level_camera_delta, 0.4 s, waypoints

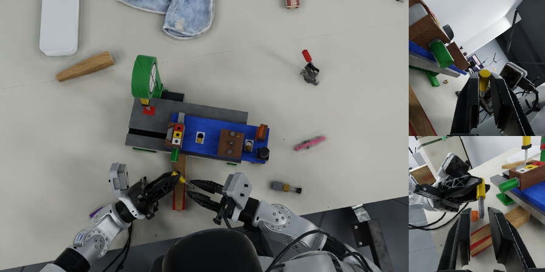R -22 827 112, -92 10 38, 39 30 87, 17. L -57 813 132, 81 -28 51, 8 -82 -57, 10. Camera 926, 0 97 26, 100 0 0

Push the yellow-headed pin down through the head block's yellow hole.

R524497490500500500501 L500500500500500500490
